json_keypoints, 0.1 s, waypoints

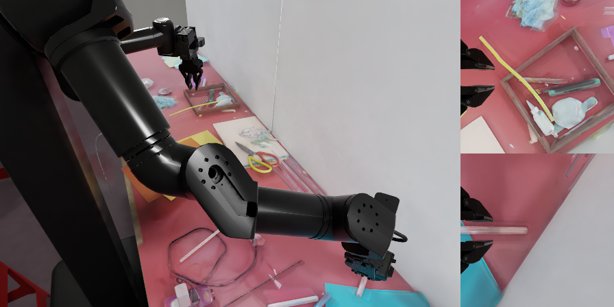R 492 -479 40, 37 13 -92, 56 -82 10, 26. L 339 434 137, 4 6 -100, 81 -59 0, 21. Camera 55 -726 709, 28 73 -62, 93 -37 -1
{"right": {"points": [447.5, -494.8, 150.3, 479.0, -460.1, 37.6, 504.5, -497.6, 42.3]}, "left": {"points": [334.4, 427.5, 256.6, 356.1, 422.0, 136.9, 322.8, 446.4, 136.9]}}

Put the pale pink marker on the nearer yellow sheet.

{"right": {"points": [456.7, -491.1, 134.6, 488.3, -456.1, 21.9, 513.9, -493.7, 26.7]}, "left": {"points": [334.6, 427.1, 256.6, 356.1, 422.2, 137.0, 323.2, 446.1, 137.0]}}
